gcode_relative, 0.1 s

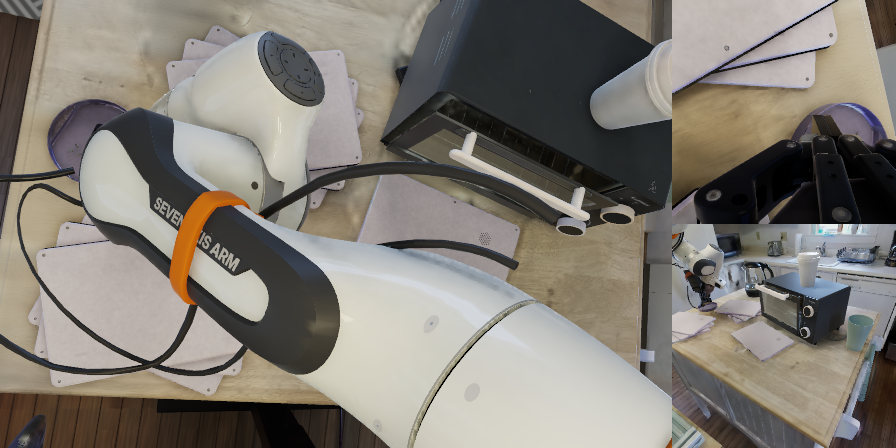R 566 302 54, -14 50 -85, 41 81 42, 2. Camera 454 202 735, 7 -26 -96, -3 -97 26

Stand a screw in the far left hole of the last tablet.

G91 G1 X-1.8 Y-1.7 Z0.1 A1.3 B2.6 C-2.7 S0.1
